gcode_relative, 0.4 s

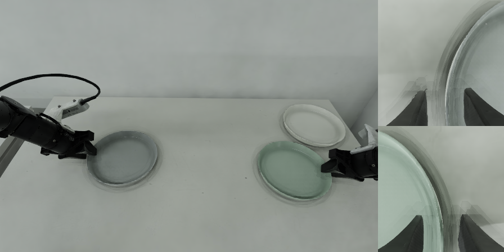R 359 -343 28, 39 30 -87, -18 -90 -39, 25. L 411 294 29, 32 -37 -87, 1 -92 39, 26. Camera 9 33 523, 72 -2 -70, 0 -100 2

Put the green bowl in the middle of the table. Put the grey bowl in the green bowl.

T1 G91 G1 X-0.2 Y-0.3 Z0.1 A0.2 B0.1 C-0.1 S17.2
T2 G91 G1 X-0.4 Y-0.2 Z0.1 A0.0 B-0.2 C-0.1 S17.4
